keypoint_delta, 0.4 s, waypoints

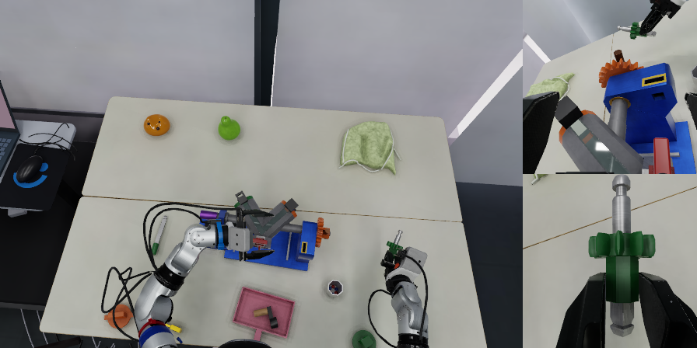R 354 1009 289, 13 55 82, 92 24 -30, 20. L 22 871 300, 96 24 14, 1 47 -88, 81. Camera 1109, 0 88 47, 100 0 0

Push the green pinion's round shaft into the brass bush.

R513458492450513481415491514 L500500500500502496500498504
